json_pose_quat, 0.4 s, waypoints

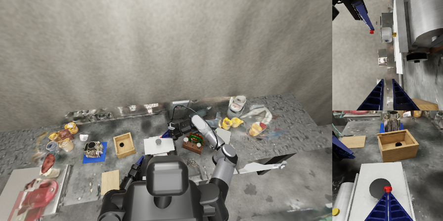R 448 -8 159, -9 89 -44, 99 10 -1, 4. L 321 132 112, 87 -49 -1, 0 3 -100, 15. Camera -106 -21 1155, 62 -2 -78, -5 -100 -1
{"right": {"position": [0.448, -0.008, 0.159], "rotation": [0.394, -0.572, -0.628, -0.350], "gripper": 0.004}, "left": {"position": [0.321, 0.132, 0.112], "rotation": [0.363, -0.353, 0.617, -0.602], "gripper": 0.015}}

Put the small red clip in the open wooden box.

{"right": {"position": [0.464, 0.148, 0.136], "rotation": [0.314, -0.675, -0.564, -0.357], "gripper": 0.000}, "left": {"rotation": [0.364, -0.353, 0.617, -0.602]}}
